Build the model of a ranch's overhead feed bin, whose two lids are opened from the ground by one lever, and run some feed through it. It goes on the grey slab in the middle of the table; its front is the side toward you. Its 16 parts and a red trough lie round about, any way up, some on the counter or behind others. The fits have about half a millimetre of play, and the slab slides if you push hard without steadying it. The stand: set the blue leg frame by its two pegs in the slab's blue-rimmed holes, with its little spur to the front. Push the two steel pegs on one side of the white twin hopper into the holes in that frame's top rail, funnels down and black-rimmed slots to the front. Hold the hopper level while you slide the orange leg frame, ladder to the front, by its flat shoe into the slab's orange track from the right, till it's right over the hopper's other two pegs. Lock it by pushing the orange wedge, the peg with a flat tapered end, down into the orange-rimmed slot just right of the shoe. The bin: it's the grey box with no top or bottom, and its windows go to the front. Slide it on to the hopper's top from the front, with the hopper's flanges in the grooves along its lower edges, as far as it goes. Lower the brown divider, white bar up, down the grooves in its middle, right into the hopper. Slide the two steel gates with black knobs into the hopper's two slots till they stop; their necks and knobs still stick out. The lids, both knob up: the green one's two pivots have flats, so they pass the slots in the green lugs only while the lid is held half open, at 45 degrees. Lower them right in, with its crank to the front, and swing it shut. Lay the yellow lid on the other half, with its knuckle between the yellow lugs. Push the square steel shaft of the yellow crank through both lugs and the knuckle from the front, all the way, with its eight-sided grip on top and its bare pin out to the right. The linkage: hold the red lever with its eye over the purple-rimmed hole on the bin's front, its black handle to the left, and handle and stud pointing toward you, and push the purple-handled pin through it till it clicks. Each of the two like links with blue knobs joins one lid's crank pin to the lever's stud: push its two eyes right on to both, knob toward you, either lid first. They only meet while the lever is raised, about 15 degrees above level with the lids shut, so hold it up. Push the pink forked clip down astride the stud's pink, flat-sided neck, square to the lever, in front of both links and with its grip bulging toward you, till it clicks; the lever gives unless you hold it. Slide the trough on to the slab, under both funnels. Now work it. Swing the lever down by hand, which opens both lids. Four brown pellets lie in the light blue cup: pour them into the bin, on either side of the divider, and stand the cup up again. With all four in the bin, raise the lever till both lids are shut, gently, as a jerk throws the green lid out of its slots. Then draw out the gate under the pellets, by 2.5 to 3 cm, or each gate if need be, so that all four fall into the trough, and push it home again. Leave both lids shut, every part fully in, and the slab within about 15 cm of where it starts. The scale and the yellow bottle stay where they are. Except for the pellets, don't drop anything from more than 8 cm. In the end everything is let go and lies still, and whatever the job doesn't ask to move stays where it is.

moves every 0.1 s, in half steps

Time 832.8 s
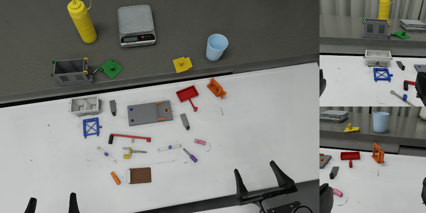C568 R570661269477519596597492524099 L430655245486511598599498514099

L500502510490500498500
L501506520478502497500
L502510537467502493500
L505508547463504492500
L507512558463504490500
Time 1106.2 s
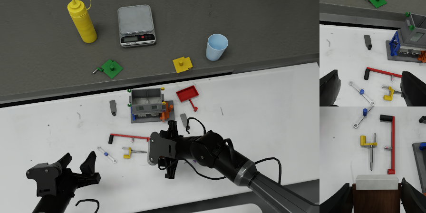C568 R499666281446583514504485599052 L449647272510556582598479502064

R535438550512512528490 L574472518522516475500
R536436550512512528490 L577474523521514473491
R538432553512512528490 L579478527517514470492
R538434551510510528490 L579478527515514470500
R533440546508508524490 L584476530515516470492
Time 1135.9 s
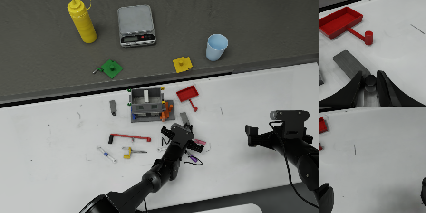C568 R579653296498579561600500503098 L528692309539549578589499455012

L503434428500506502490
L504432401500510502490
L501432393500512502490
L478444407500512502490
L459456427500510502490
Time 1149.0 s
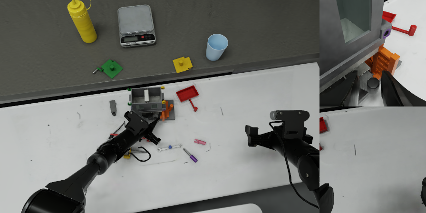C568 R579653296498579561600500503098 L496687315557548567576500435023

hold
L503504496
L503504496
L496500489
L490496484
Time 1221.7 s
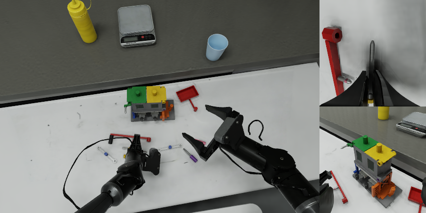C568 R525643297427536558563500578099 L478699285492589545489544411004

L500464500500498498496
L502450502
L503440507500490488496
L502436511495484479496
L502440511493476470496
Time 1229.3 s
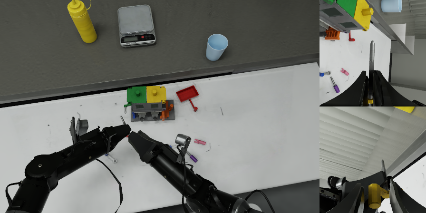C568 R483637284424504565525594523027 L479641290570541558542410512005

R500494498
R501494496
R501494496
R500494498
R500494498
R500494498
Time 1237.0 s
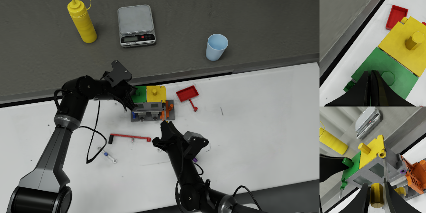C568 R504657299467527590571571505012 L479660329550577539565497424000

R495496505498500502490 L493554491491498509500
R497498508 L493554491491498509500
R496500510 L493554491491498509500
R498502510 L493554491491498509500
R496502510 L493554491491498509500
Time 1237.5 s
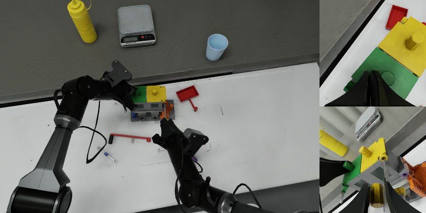C568 R504656301467528590570571503012 L479660329550577539565497424000

R495502505 L493554491491498509500
R493502503 L493554491491498509500
R494502501 L493554491491498509500
R496502499 L493554491491498509500
R494500499 L493554491491498509500
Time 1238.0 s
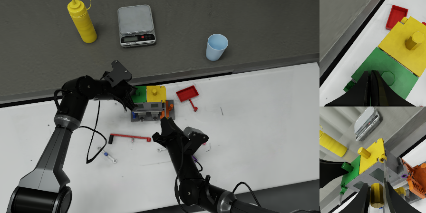C568 R504657302467528590570571503012 L479660329550577539565497424000

R494500499 L493554491491498509500
R496500499 L493554491491498509500
L493554491491498509500
L493554491491498509500
L493554491491498509500
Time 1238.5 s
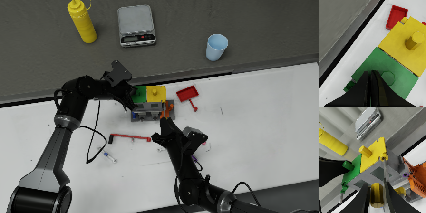C568 R504657302467528590570571504012 L479660329550577539565497424000

L493554491491498509500
L493554491491498509500
R500500502 L493554491491498509500
R499500504 L493554491491498509500
R499500504 L493554491491498509500
R499500504 L493554491491498509500
R499498504 L493554491491498509500
R499498504502498500490 L493554491491498509500
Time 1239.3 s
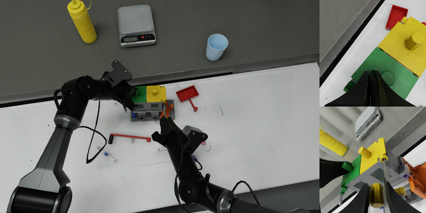C568 R504657303467528590570571503012 L479660329550577539565497424000

R499498504 L493554491491498509500
R499500506 L493554491491498509500
R499502506 L493554491491498509500
R499502506 L493554491491498509500
R499500506 L493554491491498509500
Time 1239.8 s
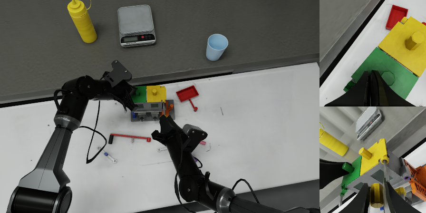C568 R504657304466528590570571505012 L479660329550577539565497424000

R499498506 L493554491491498509500
R501498508 L493554491491498509500
R501498508 L493554491491498509500
R499498508 L493554491491498509500
R499498504 L493554491491498509500
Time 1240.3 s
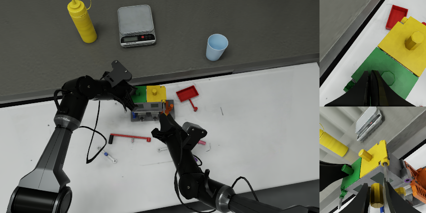C568 R503657305466528590570571505012 L479660329550577539565497424000

L493554491491498509500
L493554491491498509500
L493554491491498509500
L493554491491498509500
L493554491491498509500
L493554491491498509500
L493554491491498509500
R499498506 L493554491491498509500
R500498510 L493554491491498509500
R500498514 L493554491491498509500
R500500514 L493554491491498509500
R498498514 L493554491491498509500
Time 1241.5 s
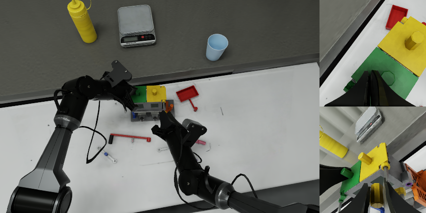C568 R503657308466528590570571504012 L479660329550577539565497424000

R498498514 L493554491491498509500
R498498514 L493554491491498509500
R500498514 L493554491491498509500
R500498514 L493554491491498509500
R500498514 L493554491491498509500
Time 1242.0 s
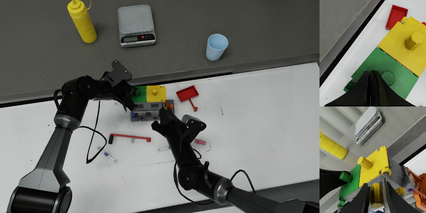C568 R503657310466528590570571504012 L479660329550577539565497424000

R500498514 L493554491491498509500
R500498514 L493554491491498509500
R498498514 L493554491491498509500
R500498514 L493554491491498509500
R500498514 L493554491491498509500
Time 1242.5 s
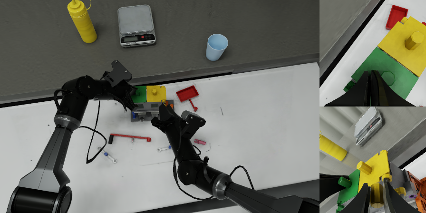C568 R503657313466528590570571504012 L479660329550577539565497424000

R500498514 L493554491491498509500
R500496514 L493554491491498509500
R500498514 L493554491491498509500
R500498514 L493554491491498509500
R500496514 L493554491491498509500
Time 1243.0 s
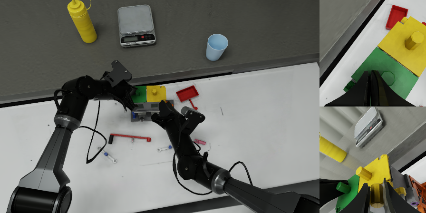C568 R503657316466528590570571505012 L479660329550577539565497424000

R498496510 L493554491491498509500
R499498506 L493554491491498509500
R499498506 L493554491491498509500
R499498504 L493554491491498509500
R501494504502502502490 L493554491491498509500
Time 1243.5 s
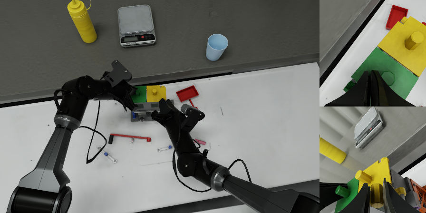C568 R503657318466528590570571505012 L479660329550577539565497424000

R503492505 L493554491491498509500
R505490507504504503490 L493554491491498509500
R507488509504504503490 L493554491491498509500
R507488509 L493554491491498509500
R507488507 L494554489491500509500
R507488507 L494554489491500509500
R507488507 L494554489491500509500
R507488507 L493554491491498509500
R507488507 L494554489491498509500
R507488507 L494554489491498509500
R507488507 L494554489491498509500
R505490507 L494554489491498509500
R505490505 L494554489489500508500
R505490505 L494554489489500508500
R505492505 L494554489489500508500
R505492505 L493554491491498509500
R505492505 L493554491491498509500
R505492505 L494554489491498509500
R504492503 L494554489489500508500
R504492503 L494554489489500508500
R504494503 L494554489489500508500
R504494503 L494554489491498509500
R504494503 L493554491491498509500
R504494503 L494554489491500509500
R504494503 L494554489489500508500
R504494503 L494554489489500508500
R502496502 L494554489489500508500
R502496502 L494554489491498509500
R500498500 L495542493493498507500
R498500498500500500490 L494532497497498506500
R498500498500500500514 L496514501501496504500
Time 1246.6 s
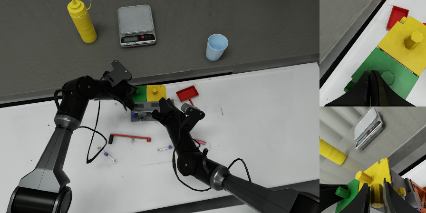C568 R503657318466528590570572504012 L480660329550577540565497424000

R498500498500500500510 L499496508506496503500
R498500488498498500507 L489470506508492501514
R486522461490490496500 L481446503508488501507
R482534438485486494500 L459450493508472501506
R484540424483484491500 L438454480510460500500
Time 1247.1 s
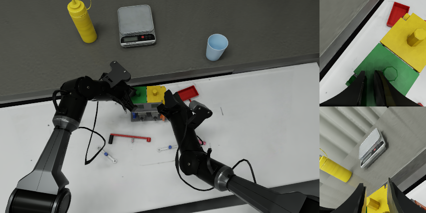C568 R508648320473519594567574505022 L477660326547579539568495427008

R492542424481478481509 L425458476516450499510
R500542427478474472509 L416460480522446500508
R500544435476466462517 L414464482528444500511
R495552441473460455512 L416466482532446501508
R491558444473454451517 L424472482536448502511
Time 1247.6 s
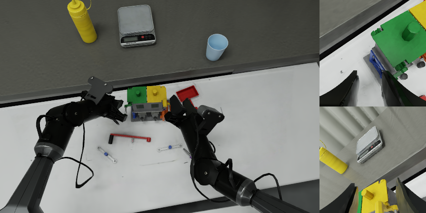C568 R514644314470524593575566507041 L465660319534578553586497449024

R487560443475450451512 L430476481538452502507
R483562443477446454518 L445486477540456500510
R479562442479442456513 L458494473542460501508
R473560439480440460518 L473506469542466501511
R470560436482438463512 L481514467542472503508
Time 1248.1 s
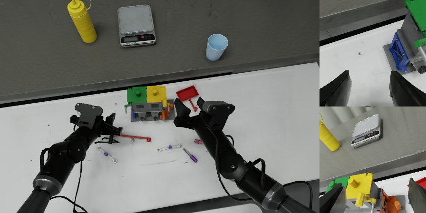C568 R521642312461535585588541524072 L456668308516569571598500478043

R468558434485436467517 L485518465542478503507
R466556432487436470512 L487520466542480501500
R458558435483446481507 L492498485536488500500
R456558432484446483513 L496496485536494502500
R458558431486444484512 L499502480536496500500
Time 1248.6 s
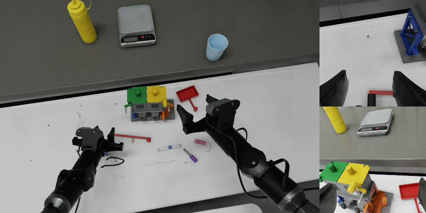C568 R524641310452539578588521543094 L453678299506561579600501491048

R458556433486448488506 L501502482534498501500
R456550432489448494500 L506510477530502501500
R452542432490448498500 L508514473528504500500
R448538431490446498500 L511516469527506498500
R444532430491446503500 L512510476523508498500
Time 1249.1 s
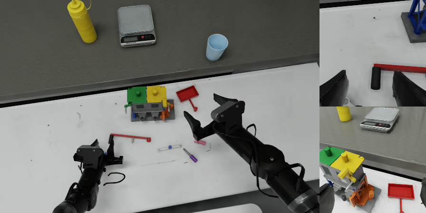C568 R529641308448540575583505555097 L451688290503557582600500496048

R443532428491448507500 L513500482522510500500
R441532428491450507500 L516494488520510499500
R438530431488454512500 L518492491520510499500
R436526433485456516500 L519488495518510499500
R433526435483458518500 L518484499518510499500
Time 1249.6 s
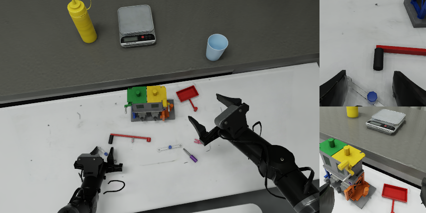C568 R532641307444539573577494563097 L451693285503557582600500497048

R436524433485458518500 L520478503518510499500
R438522431487458518500 L519474507518510499500
R440520430489456518500 L519472509518510499500
R440518432489456520500 L518472511520512499500
R433518435484458522500 L517472511520512499500
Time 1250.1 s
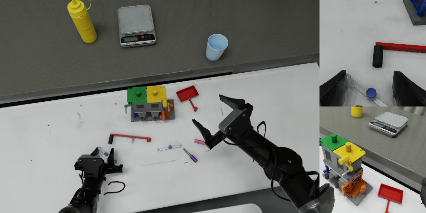C568 R534641305441538571573486567097 L451694284504557582600500496048

R429518438482462523500 L517472511518510499500
R427518438480464525500 L513472510516508499500
R429518440478466525500 L506476511514504498500
R429520440477466527500 L505480509512502500500
R427520440477466527500 L501486506508500499500
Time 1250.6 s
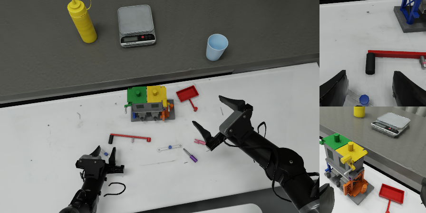C568 R533642304439538570572488569097 L453691285507551586600500492048

R430516444480466525500 L499492504
R441506454485470520500
R450498460491472517500
R461494465494478513500
R468492471496482510500
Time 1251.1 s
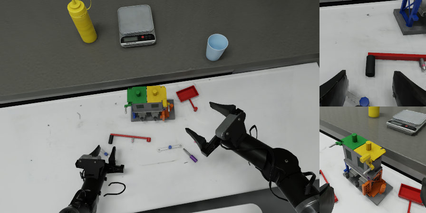C568 R528644300431538562566498575097 L453691286507550586600500492048

R475492478499484508500
R482492483499488506500
R488494488499492504500
R497496495
hold
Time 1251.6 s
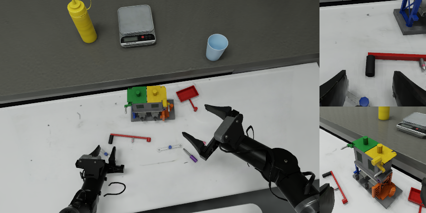C568 R525643297427536558562500578097 L453691286507550586600500492048

hold
hold
hold
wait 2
L500508512502500500486
L500518526502500500486
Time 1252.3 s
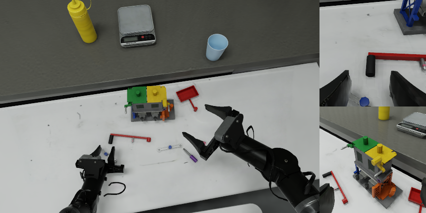C568 R525643297427536558562500578097 L453691286507550586600500492039

L501524535502500500493
L502522539
L501514529
L500512526
L500510524
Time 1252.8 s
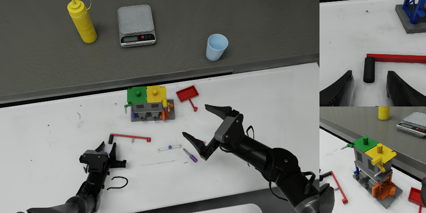C568 R525643297427536558562500578097 L454696291507551586600500492035

L500510526
L499506520
L499504518
L499504520
L499504520
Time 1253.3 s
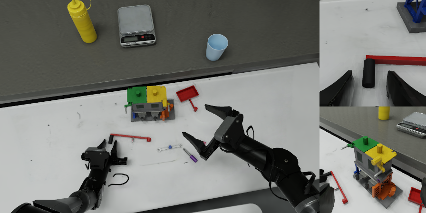C568 R525643297427536558562500578097 L454698293507551586600500492035

L499504520
L499502518
L498500514
L498496512
L498496510
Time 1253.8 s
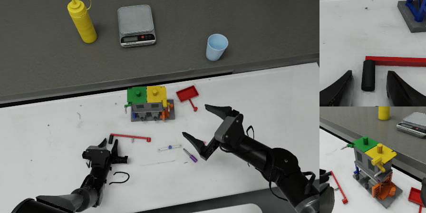C568 R525643297427536558562500578097 L454699294507551586600500492035

L498494510
L498494510
L499496508
L499498506
hold
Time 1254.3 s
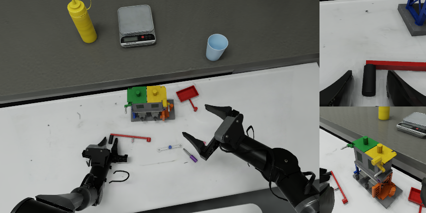C568 R525643297427536558562500578097 L454699295507550586600500492035

hold
hold
hold
L500500500500500500465
L500500500500500500465
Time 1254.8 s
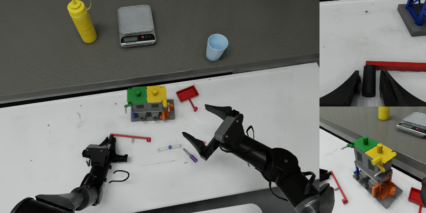C568 R525643297427536558562500578097 L454699296507550586600500491017

L500500500500500500480
L500500500500500500487
L500500500500500500487
L500500500500500500487
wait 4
R504520490493502493495 L500490498
R507542479486504486495 L500482498
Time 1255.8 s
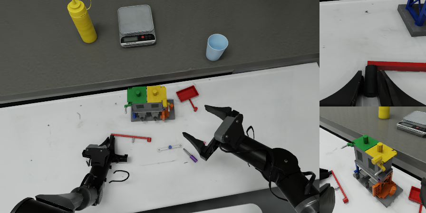C568 R525644297427538557562501578094 L454698296507550587600500491013

R511558471481506479489 L500468498
R515570468480508474492 L500458498
R519568473482512473488 L508444503500496502490
R524564477486514471492 L513434508500492502490
R527558484494516473489 L522432516500488502490
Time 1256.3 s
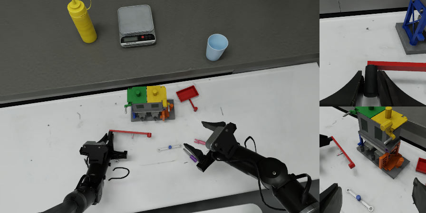C568 R526656289436556552564502577077 L455688297505548587600500495013

R528554488498516475492 L532438517500488500490
R527548494505516479488 L542450519500488500490
R527544498509516481492 L546458519498488498490
R524538502515514484489 L550468516498490498490
R523534506516512486492 L550476514496492499490
